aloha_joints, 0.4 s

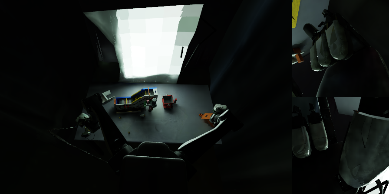R joints -77 -33 61 -106 -32 92, 383 -503 102, 7 10 -99, -82 57 -1, 87, tips 26 127 75, 26 15 83, 27 73 8, 43 70 -3, 56 69 -17. L joints 102 -39 43 -97 -61 44, 249 508 63, 47 -16 -86, 31 95 -1, 36, tips 26 -100 81, 27 -38 83, 22 -72 16, 38 -71 6, 54 -70 -5. Camera -198 31 1221, 54 4 -84, 9 -100 2
[1.784, -0.686, 0.753, -1.701, -1.062, 0.771, 0.38, 0.026, -0.100, 0.081, 0.027, -0.038, 0.083, 0.022, -0.072, 0.016, 0.038, -0.071, 0.006, 0.054, -0.070, -0.005, -1.339, -0.568, 1.064, -1.842, -0.560, 1.611, 0.92, 0.026, 0.127, 0.075, 0.026, 0.015, 0.083, 0.027, 0.073, 0.008, 0.043, 0.070, -0.003, 0.056, 0.069, -0.017]

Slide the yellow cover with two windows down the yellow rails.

[1.801, -0.686, 0.757, -1.705, -1.055, 0.753, 0.44, 0.026, -0.100, 0.081, 0.027, -0.038, 0.083, 0.022, -0.072, 0.016, 0.037, -0.071, 0.006, 0.054, -0.070, -0.005, -1.339, -0.568, 1.064, -1.842, -0.560, 1.611, 0.97, 0.026, 0.127, 0.075, 0.027, 0.016, 0.083, 0.027, 0.073, 0.008, 0.043, 0.070, -0.003, 0.056, 0.069, -0.017]
